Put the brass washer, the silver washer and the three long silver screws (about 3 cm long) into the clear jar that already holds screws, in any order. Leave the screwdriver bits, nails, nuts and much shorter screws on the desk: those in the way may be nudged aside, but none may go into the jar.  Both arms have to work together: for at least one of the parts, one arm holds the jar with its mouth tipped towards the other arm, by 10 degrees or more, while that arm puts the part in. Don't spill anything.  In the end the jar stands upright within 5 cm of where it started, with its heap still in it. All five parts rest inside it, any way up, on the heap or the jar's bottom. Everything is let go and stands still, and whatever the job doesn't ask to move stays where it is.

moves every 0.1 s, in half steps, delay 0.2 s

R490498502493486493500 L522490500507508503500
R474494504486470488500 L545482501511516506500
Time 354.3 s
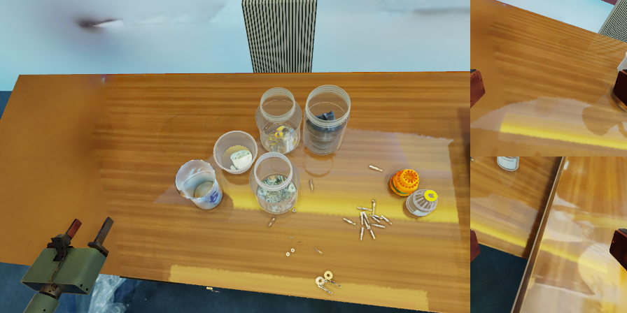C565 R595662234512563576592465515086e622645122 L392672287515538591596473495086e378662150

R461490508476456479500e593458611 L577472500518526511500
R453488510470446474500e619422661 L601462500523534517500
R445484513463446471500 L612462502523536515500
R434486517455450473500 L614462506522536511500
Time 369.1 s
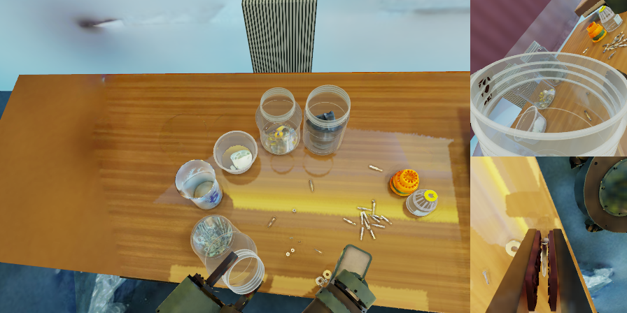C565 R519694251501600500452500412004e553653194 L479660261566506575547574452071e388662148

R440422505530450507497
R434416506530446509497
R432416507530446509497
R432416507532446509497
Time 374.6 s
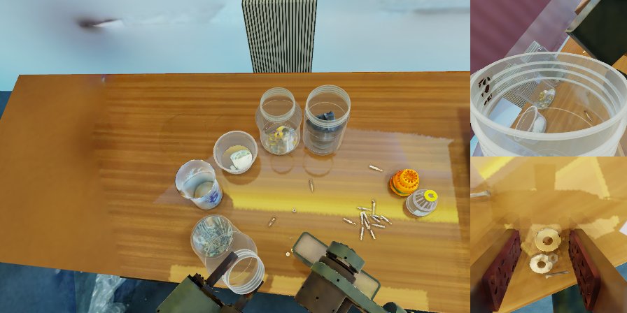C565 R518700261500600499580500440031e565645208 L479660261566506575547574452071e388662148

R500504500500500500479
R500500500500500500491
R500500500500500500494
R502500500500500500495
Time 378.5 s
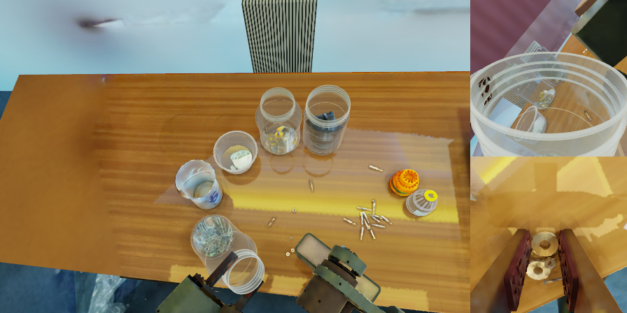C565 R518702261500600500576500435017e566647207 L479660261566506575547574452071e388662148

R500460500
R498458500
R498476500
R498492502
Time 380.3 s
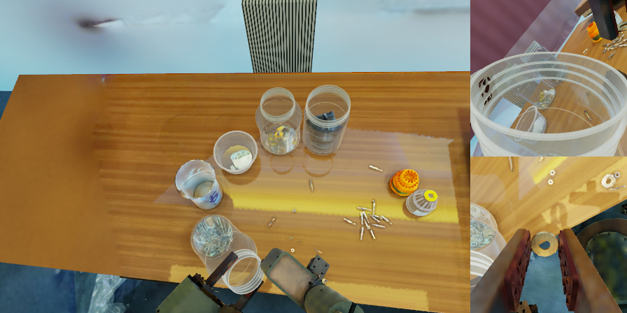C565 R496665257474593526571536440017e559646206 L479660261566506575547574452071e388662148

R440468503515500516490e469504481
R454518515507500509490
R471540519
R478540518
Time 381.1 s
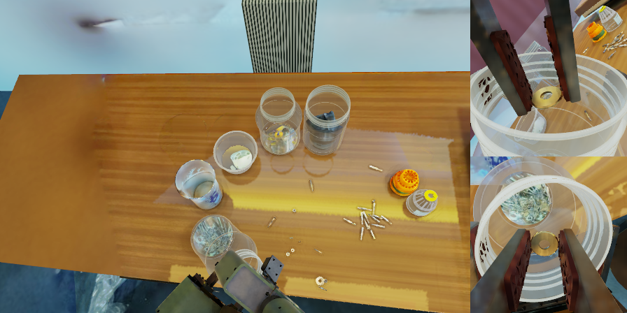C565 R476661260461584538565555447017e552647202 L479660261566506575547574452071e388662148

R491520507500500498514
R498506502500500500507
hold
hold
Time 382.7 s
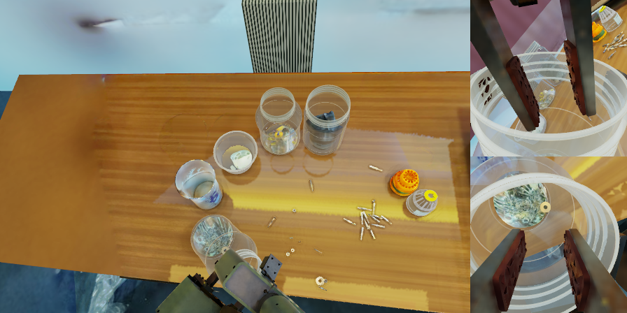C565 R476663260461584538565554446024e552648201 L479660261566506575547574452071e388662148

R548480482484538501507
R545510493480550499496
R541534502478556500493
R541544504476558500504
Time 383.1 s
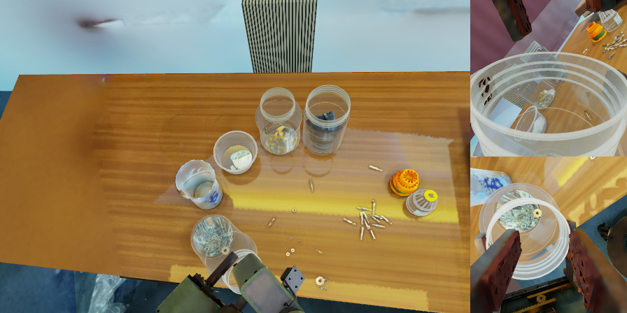C565 R486655256469587538553549431029e550647202 L479660261566506575547574452071e388662148

R541544504476558500506e467504473
R539542504476558500500e468502477
R537542502476558502500
R539542502476558500500
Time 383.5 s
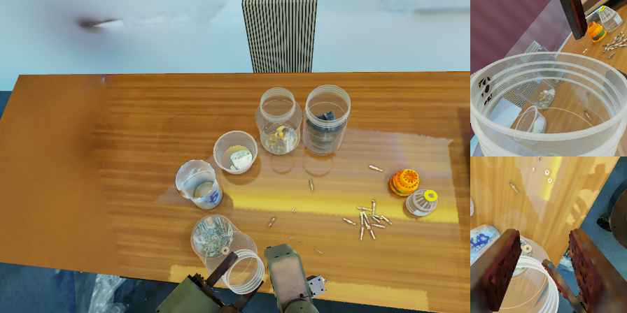C565 R494663257483593534521537410030e545648198 L479660261566506575547574452071e388662148

R539542502476558500500
R539542504476556500500
R539542504476556500500
R539548504476558500500
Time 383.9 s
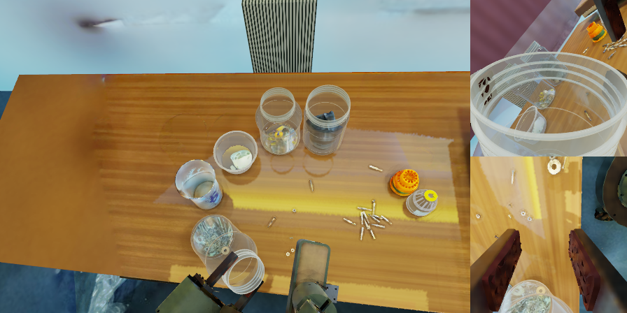C565 R503673257496598519473517405030e540647196 L479660261566506575547574452071e388662148

R537554502478558500500
R527566502484540501500
R514574502490522502500
R508564501496510499500
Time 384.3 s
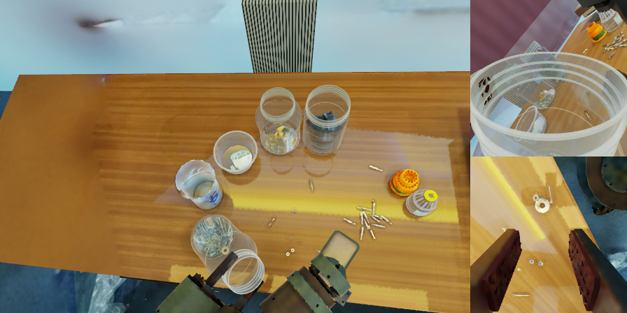C565 R511684257501600503437503422030e539646197 L479660261566506575547574452071e388662148

R504554499
R500528500
R500508498
hold
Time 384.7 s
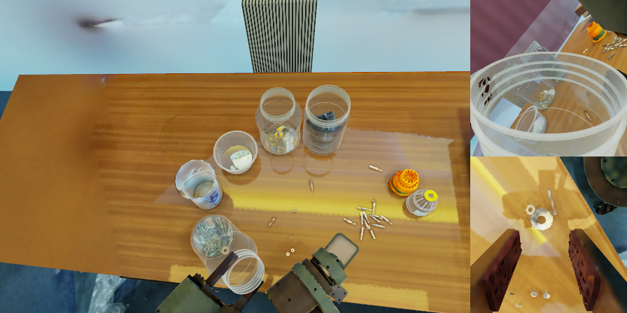C565 R512696258501600500432500427030e540648195 L479660261566506575547574452071e388662148

hold
R504510501
R507520505
R505520503
R502516500
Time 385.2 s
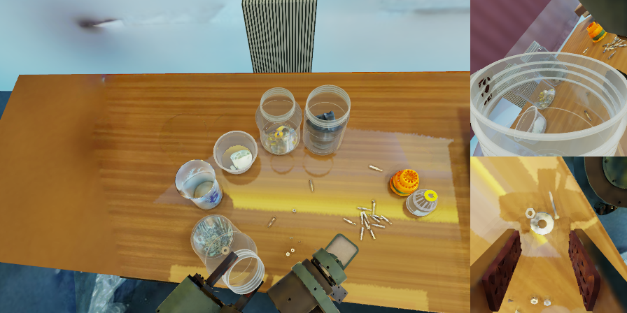C565 R512698258501600500432500427030e541648195 L479660261566506575547574452071e388662148

R500514500
R500512500
R500506500500500500479
R500502500500500500479
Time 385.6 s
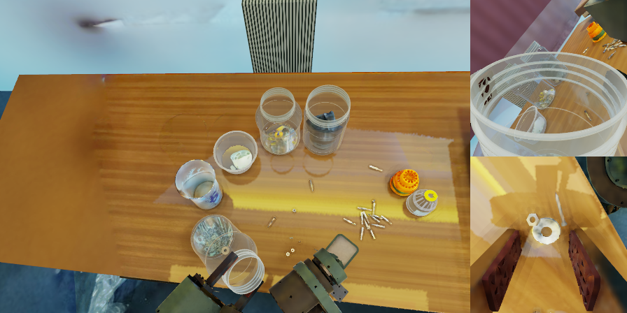C565 R513701258501600500432500427030e542649194 L479660261566506575547574452071e388662148

R500500500500500500491
R500500500500500500493
R500500500500500500493
R500500500500500500493
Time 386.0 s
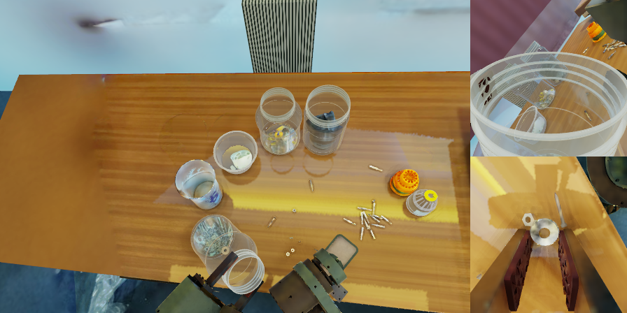C565 R512702258501600500432500427017e542649194 L479660261566506575547574452071e388662148

R500484500
R500468500
R500460500
R500458500
R498474500
R498492500
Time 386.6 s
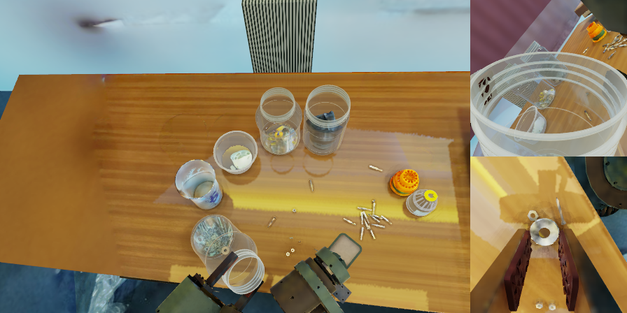C565 R514697258502600499432501427017e542648195 L479660261566506575547574452071e388662148

hold
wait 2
R489484498507488503490
R477468498512474502490
R465450495519460503490
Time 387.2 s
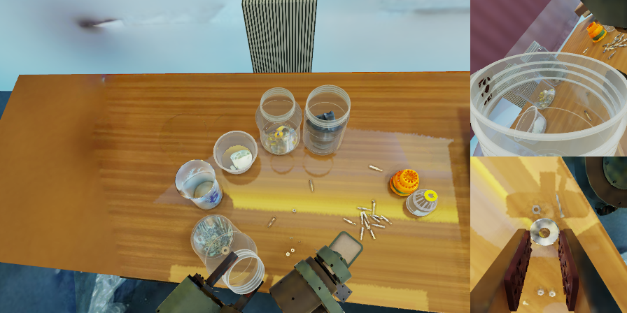C565 R513693258501600501433501426017e541648195 L479660261566506575547574452071e388662148

R456436493525448504490
R454432491527444504490
R454432491527444504490
R454430493527446504490
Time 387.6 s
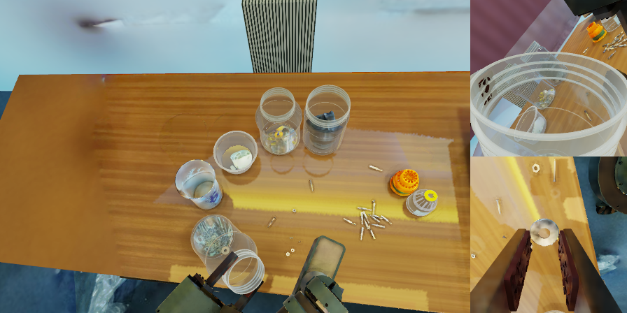C565 R505681258495599516461513409017e540649193 L479660261566506575547574452071e388662148

R452430491527446504490
R452430491527444504490
R452430491527444506490
R450430494527444506490e502494510
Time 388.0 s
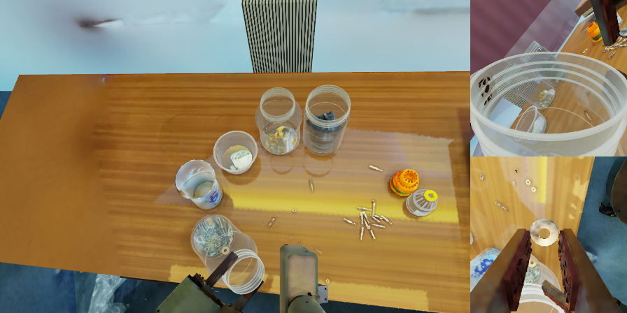C565 R495667255482594530500531405017e541649193 L479660261566506575547574452071e388662148

R451432496527444504490e500490514
R452470506521460503490
R456510515514474502490
R469532519506486501490
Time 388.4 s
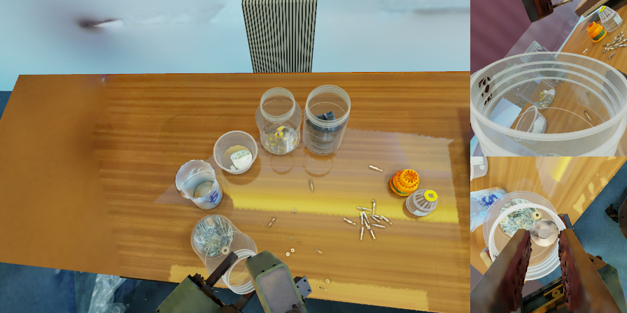C565 R484653255465586537535549420017e543648195 L479660261566506575547574452071e388662148

R479540520
R481544519
R481544519
R482538517
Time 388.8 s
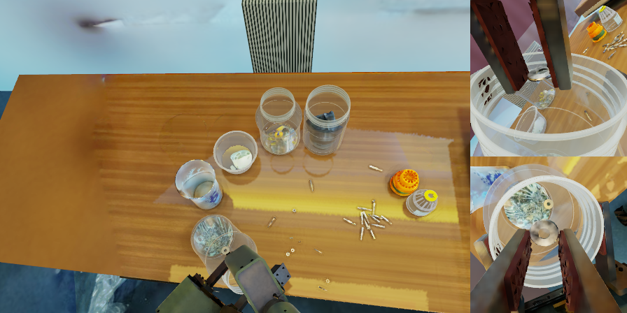C565 R477659259461584538542553426017e544649195 L479660261566506575547574452071e388662148

R484536515
R491520507500500500514
R500506502500500500508
hold
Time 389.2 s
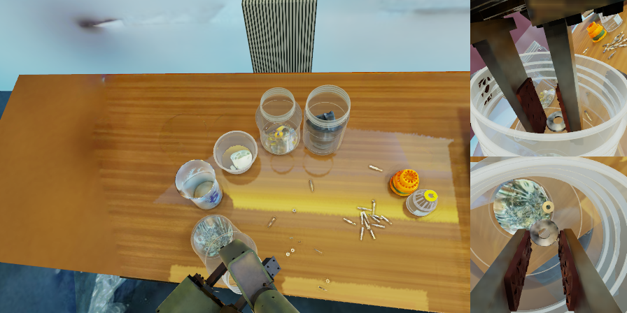C565 R474666262461584538542553426017e545650194 L479660261566506575547574452071e388662148

hold
hold
hold
hold
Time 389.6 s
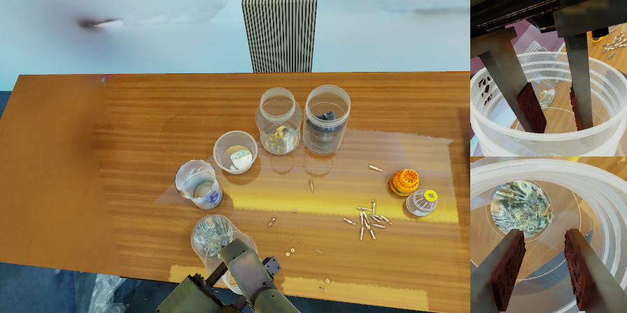C565 R474667262461584538542553426025e545650194 L479660261566506575547574452071e388662148

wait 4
R509480491
R518460483
R523448478
R526442474
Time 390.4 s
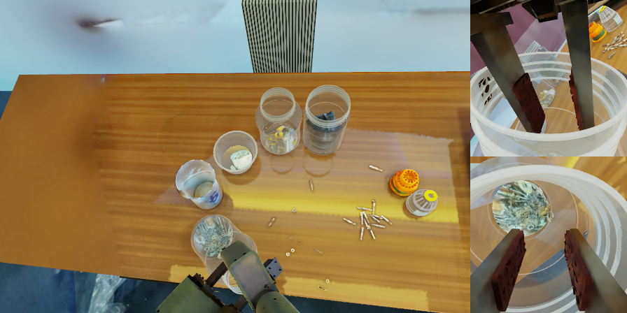C565 R475665261461584538542553426025e545650194 L479660261566506575547574452071e388662148

R529436479
R532434485
R535450529
R533468570
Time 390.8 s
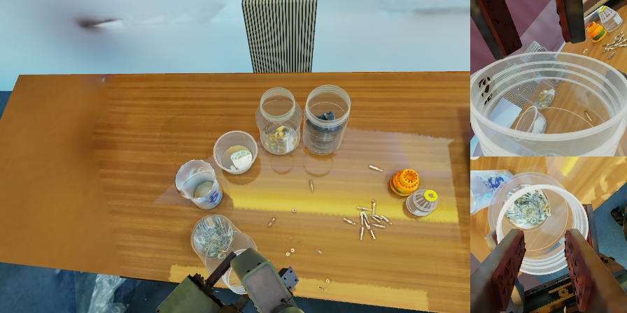C565 R481655257462584538542552426025e544648196 L479660261566506575547574452071e388662148

R526502597500500498500e513470546
R517528609499498494500e515470544
R514556599497492484491
R514574589496486474491
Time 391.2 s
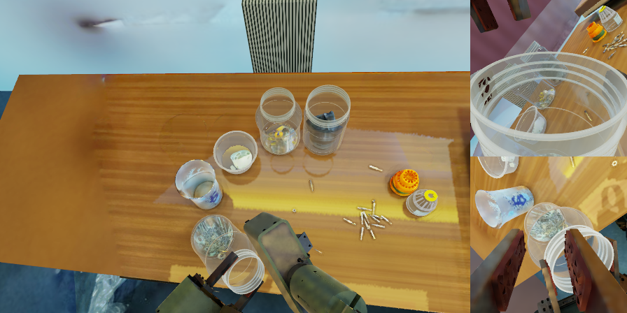C565 R487648268461584538543553426025e545643205 L479660261566506575547574452071e388662148

R512594565492478465500
R509606545491474457500
R509608533493476459500
R506602525494476462500
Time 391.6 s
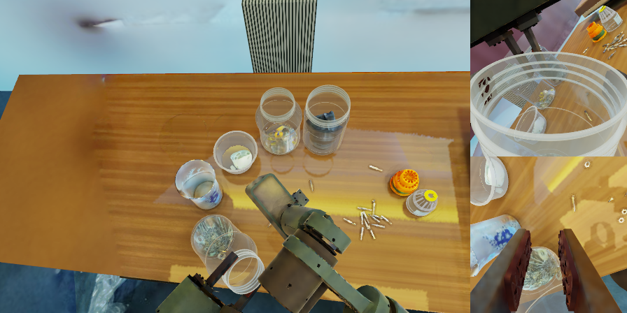C565 R491667288477593529562537431017e547633214 L479660261566506575547574452071e388662148

R504590514496486476500
R499574506498496490500
R498562500
R500548498
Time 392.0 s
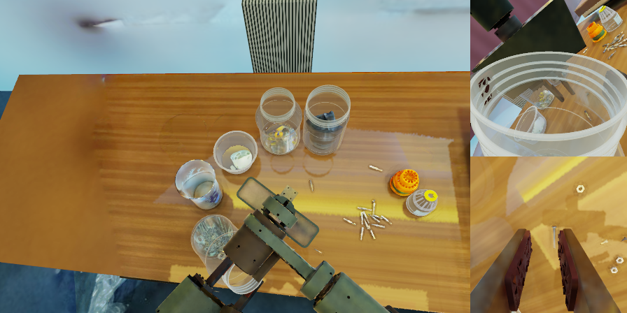C565 R492687293494597524577519440017e539624216 L479660261566506575547574452071e388662148

R500526500
R500508500
hold
hold
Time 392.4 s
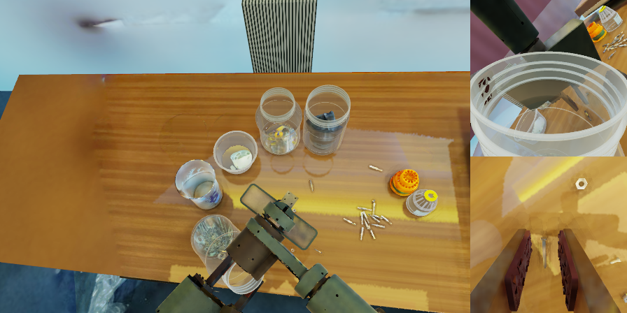C565 R492696293495597523578518440017e536624215 L479660261566506575547574452071e388662148

hold
R494508501506498497500
R490518502509496494500
R492520499505498495500
R498516500
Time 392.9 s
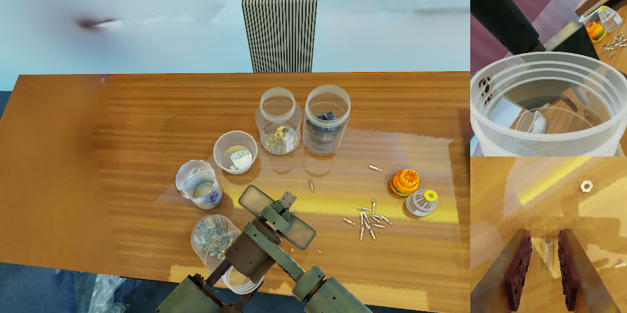C565 R491697293496597526579519441017e536624214 L479660261566506575547574452071e388662148

R498512500
R500512500
R500508498500500500483
R500504500500500500483
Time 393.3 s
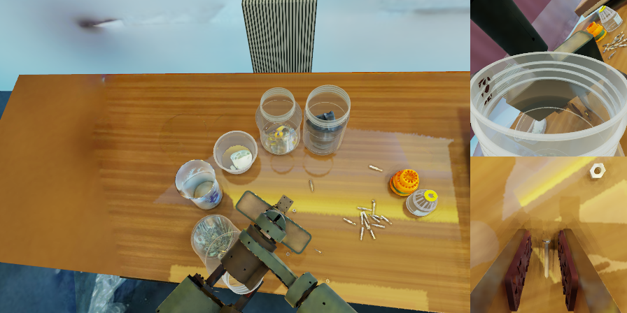C565 R490700293498596527579518442017e533624213 L479660261566506575547574452071e388662148

hold
hold
R500484500
R500468498
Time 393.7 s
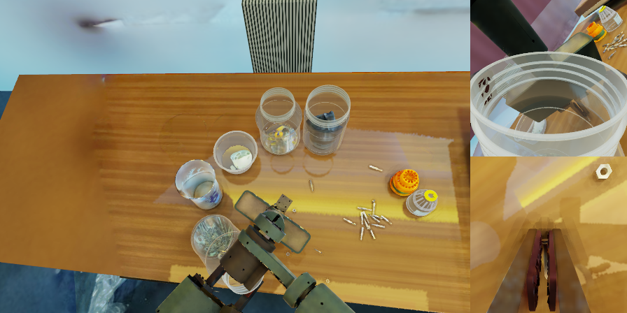C565 R490701293498596528579519442003e533623213 L479660261566506575547574452071e388662148

R498460500
R502460502
R500476502
R500494502
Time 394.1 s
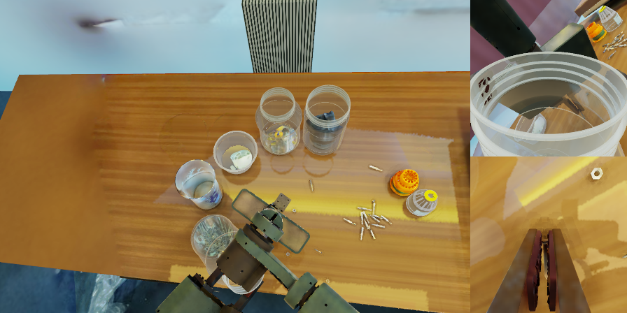C565 R489695292497596527580518443003e534624213 L479660261566506575547574452071e388662148

hold
hold
hold
R500476498503500504497
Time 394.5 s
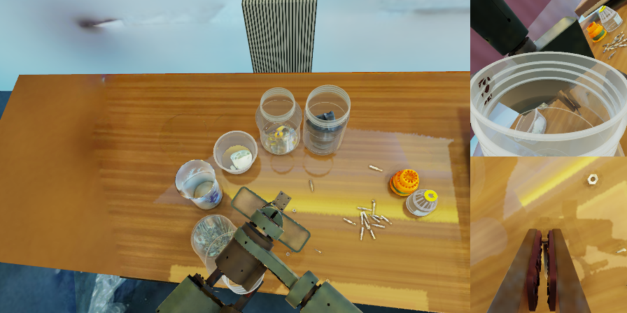C565 R489693292497596527580518443003e535624214 L479660261566506575547574452071e388662148

R499452496504498510497
R501422496504498515497
R501400496505498517497
R499390484507498521497
R498388472508498523497
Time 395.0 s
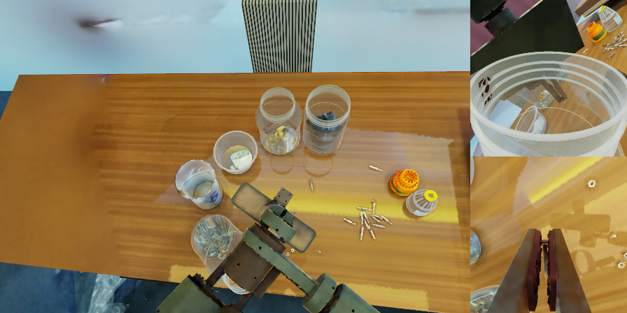C565 R489680292489595530579527444004e542629215 L479660261566506575547574452071e388662148

R495404446505498521497
R492416424505498519497e495538466
R491440404507498517497e484548450
R489458392504498515497
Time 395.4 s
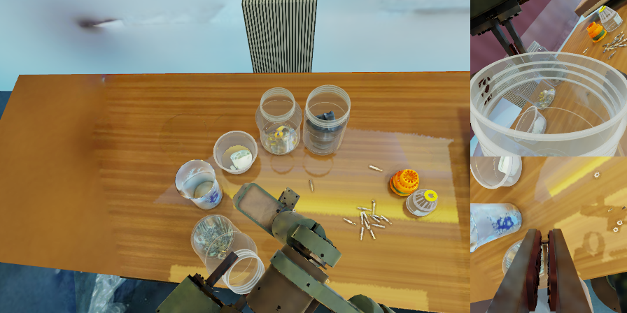C565 R488657283474590534574542447004e547634214 L479660261566506575547574452071e388662148

R481478394504496514497
R476492402504498514497
R476522449501500508497
R475546494
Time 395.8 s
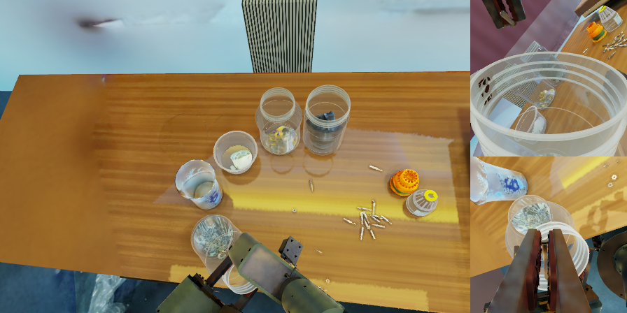C565 R486649265465586537570551450004e545643204 L479660261566506575547574452071e388662148

R478548514
R480542515
R481540519
R481542519
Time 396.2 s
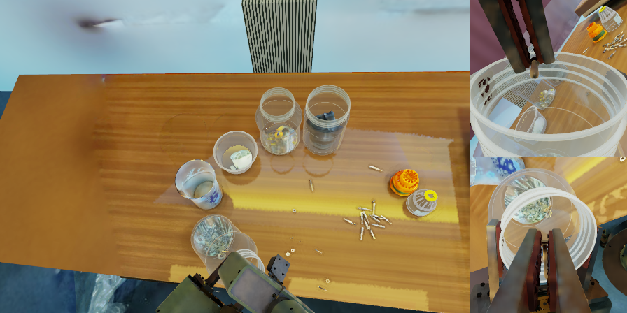C565 R479657259461584538568554450003e544648197 L479660261566506575547574452071e388662148

R484538517
R486534514
R491520507500498500514
R496506501500498500508e494502491
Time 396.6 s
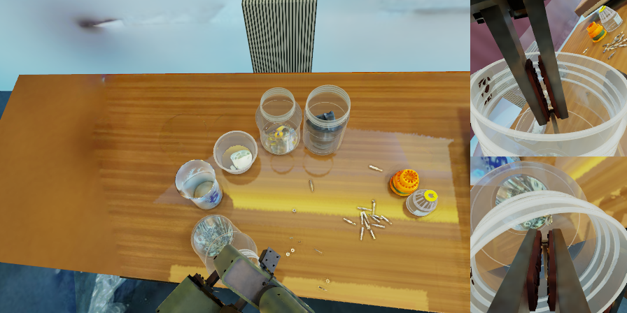C565 R476665263461584538568554450003e545649195 L479660261566506575547574452071e388662148

Re493502493
hold
hold
hold
